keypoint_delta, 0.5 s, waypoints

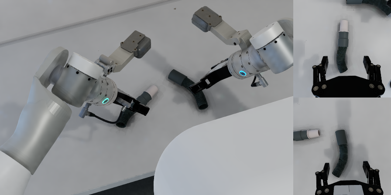R 136 770 588, -36 85 38, 71 -1 70, 72. L -37 768 524, 32 85 42, 80 -1 -60, 72. Camera 842, 0 82 57, 100 0 0

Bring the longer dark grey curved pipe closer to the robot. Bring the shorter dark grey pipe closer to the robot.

R479547523505500498487501491 L516549529494500498514499495
